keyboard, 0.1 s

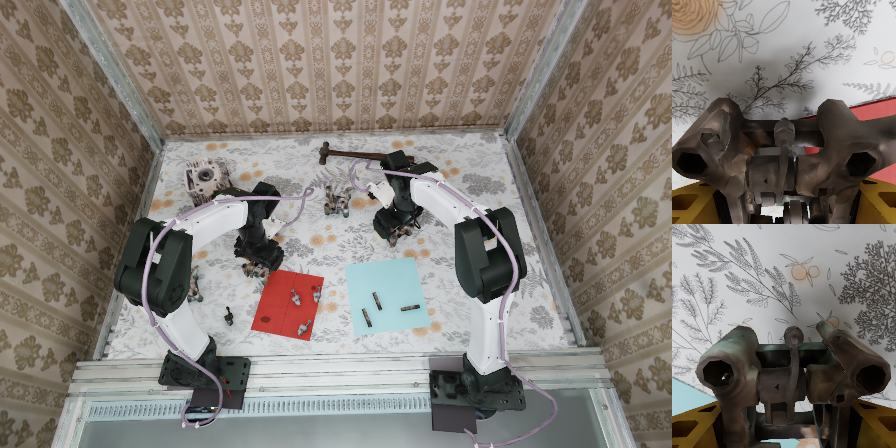R 126 871 526, -11 99 13, 78 1 62, 53. L -213 892 434, -2 100 -6, 91 -1 -42, 53. Camera 946, -2 85 52, 100 3 0

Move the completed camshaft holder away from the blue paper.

R> a1 s5 q2 x41 L> a7 s2 q2 x41
